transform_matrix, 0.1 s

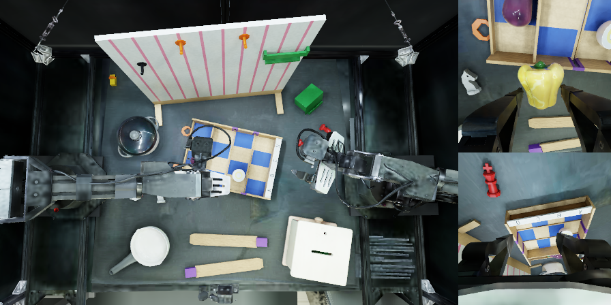R 70 -207 131, 15 54 -83, -92 37 8, 59. L 1 65 108, 0 2 -100, -7 -100 -2, 39. Camera 15 -2 855, 11 -1 -99, 0 -100 1
right matrix: -0.353 -0.924 0.147 0.070 -0.754 0.374 0.541 -0.207 -0.555 0.080 -0.828 0.131; gripper: 0.059
left matrix: 0.998 -0.068 0.004 0.001 -0.068 -0.998 0.015 0.065 0.003 -0.016 -1.000 0.108; gripper: 0.039

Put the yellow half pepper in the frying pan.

right matrix: -0.353 -0.924 0.146 0.070 -0.754 0.373 0.541 -0.207 -0.554 0.081 -0.829 0.131
left matrix: 0.997 -0.071 0.003 -0.025 -0.071 -0.997 0.010 0.082 0.002 -0.010 -1.000 0.118; gripper: 0.000
